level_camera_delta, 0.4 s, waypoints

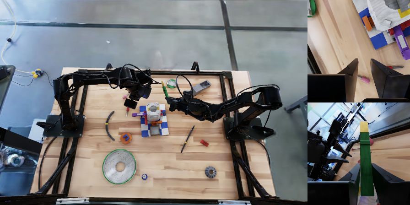R 83 871 430, -78 25 58, 55 71 44, 16. L -72 899 464, 19 97 16, -35 22 -91, 19. Camera 1024, 1 91 42, 100 -1 0

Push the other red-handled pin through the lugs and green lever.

R500500500500500500484 L480519501499550515499
